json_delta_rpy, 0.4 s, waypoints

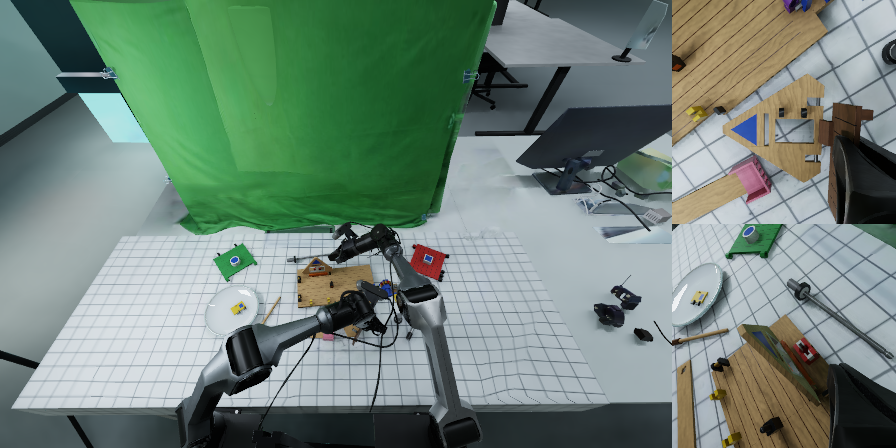R 499 -6 74, 7 75 -66, 84 -40 -37, 0. L 262 -111 82, 22 -13 -97, -52 -86 0, 4. Camera -58 -43 899, 65 2 -76, 2 -100 -1

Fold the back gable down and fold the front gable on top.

{"right": {"position": {"x": -17.8, "y": 9.8, "z": -13.1}, "rotation": {"roll": 1.1, "pitch": -0.4, "yaw": 3.4}}, "left": {"position": {"x": -0.3, "y": 0.1, "z": 0.0}, "grip": 0.00}}
